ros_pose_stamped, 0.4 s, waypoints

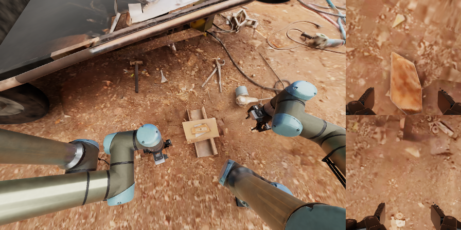R 349 -445 112, 0 0 -100, 97 26 0, 66. L 194 80 69, 0 0 -100, -35 94 0, 88. Camera 89 -14 759, 43 3 -90, 3 -100 -2
right_pose: {position: {x: 0.3491, y: -0.4447, z: 0.1122}, orientation: {x: -0.610, y: -0.793, z: 0.001, w: 0.001}}
right_gripper: {position: 0.0658}
left_pose: {position: {x: 0.1944, y: 0.0803, z: 0.0687}, orientation: {x: 0.178, y: -0.984, z: -0.001, w: 0.002}}
left_gripper: {position: 0.0876}

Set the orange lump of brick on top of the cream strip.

right_pose: {position: {x: 0.3490, y: -0.4446, z: 0.1121}, orientation: {x: -0.609, y: -0.793, z: 0.002, w: 0.000}}
right_gripper: {position: 0.0655}
left_pose: {position: {x: 0.1942, y: 0.0816, z: 0.0180}, orientation: {x: 0.178, y: -0.984, z: -0.001, w: 0.002}}
